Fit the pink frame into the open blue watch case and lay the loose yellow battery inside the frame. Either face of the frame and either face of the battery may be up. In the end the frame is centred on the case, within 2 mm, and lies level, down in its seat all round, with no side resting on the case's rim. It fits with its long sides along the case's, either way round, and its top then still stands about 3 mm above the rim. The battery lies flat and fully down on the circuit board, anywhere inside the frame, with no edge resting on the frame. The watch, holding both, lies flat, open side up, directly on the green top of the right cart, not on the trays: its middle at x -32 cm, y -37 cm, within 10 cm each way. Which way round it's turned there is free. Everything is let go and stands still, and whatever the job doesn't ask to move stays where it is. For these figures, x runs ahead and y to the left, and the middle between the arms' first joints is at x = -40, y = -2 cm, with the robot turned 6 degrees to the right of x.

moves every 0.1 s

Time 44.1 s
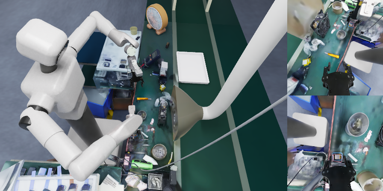C556 R486767355499599517600500507051e442671286 L492742432518587453407500464056e423662512

R501499500500500500511
hold
hold
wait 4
R500501501499500500500
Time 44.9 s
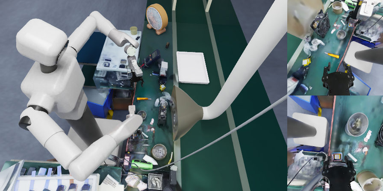C556 R486767355499599517600500507062e442671287 L492742432518587453407500464056e423662512

R499502502497500500500
R499503503497500500500
R499503504497500500500
R500503503497500500500
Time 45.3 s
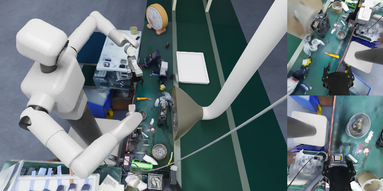C556 R486768356499599513600500507062e444671289 L492742432518587453407500464056e423662512

R500503502
R500503502497500499500
R500503501497500499500
R499503503497499500500
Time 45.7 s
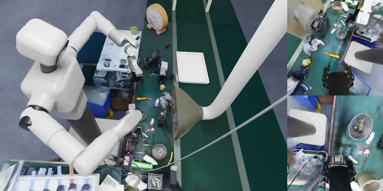C556 R486769357499600510600500507062e445671291 L492742432518587453407500464056e423662512

R499504503
R500503503497500500500
R500504501
R499504501
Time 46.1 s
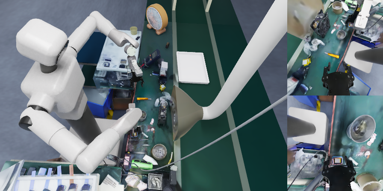C556 R486770358499600507600500507062e447672293 L492742432518587453407500464056e423662512

R500503499
R499503499
R499502499
R499502500
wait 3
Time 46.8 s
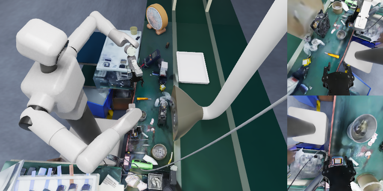C556 R486771358499600507600500507062e447672293 L492742432518587453407500464056e423662512

R500500500500500500473
R500500500500500500473
R500501499500500500481
R499501499500500500492
